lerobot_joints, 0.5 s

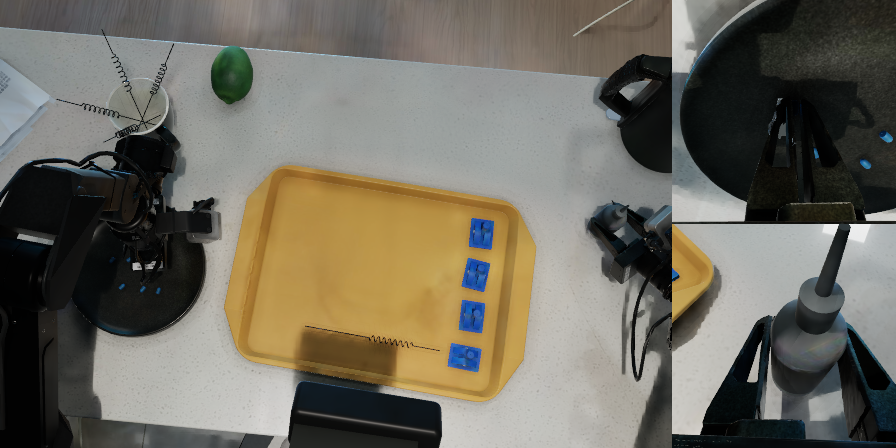R joints -12 140 -60 -67 52 -23, 501 -309 64, 66 65 -38, 70 -72 0, 35. L joints -1 124 -68 15 3 74, 363 326 21, 2 1 -100, -97 -25 -2, 4. Camera 144 24 1118, 26 4 -96, 17 -99 0
{"right_j1.pos": -11.6, "right_j2.pos": 140.4, "right_j3.pos": -60.1, "right_j4.pos": -67.2, "right_j5.pos": 52.0, "right_j6.pos": -22.7, "right_grip.pos": 34, "left_j1.pos": -1.4, "left_j2.pos": 123.6, "left_j3.pos": -68.1, "left_j4.pos": 15.4, "left_j5.pos": 2.7, "left_j6.pos": 74.2, "left_grip.pos": 4}

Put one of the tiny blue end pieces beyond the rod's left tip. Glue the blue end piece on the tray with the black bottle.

{"right_j1.pos": -11.6, "right_j2.pos": 140.4, "right_j3.pos": -60.1, "right_j4.pos": -67.2, "right_j5.pos": 52.0, "right_j6.pos": -22.7, "right_grip.pos": 22, "left_j1.pos": -17.0, "left_j2.pos": 115.5, "left_j3.pos": -65.5, "left_j4.pos": 22.7, "left_j5.pos": 7.4, "left_j6.pos": 59.2, "left_grip.pos": 0}
